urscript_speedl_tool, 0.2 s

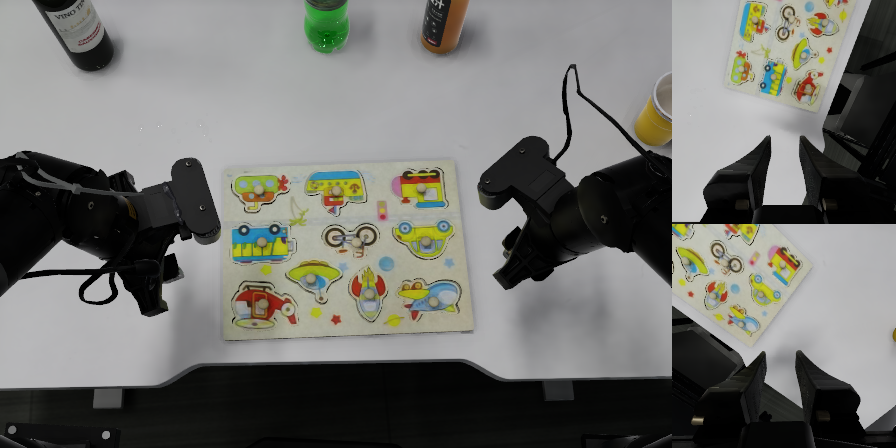R 201 721 225, -11 98 13, 75 0 66, 34. L -179 721 210, 16 98 6, 32 0 -95, 33. Camera 853, 0 95 32, 100 0 0

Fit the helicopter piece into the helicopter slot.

halt
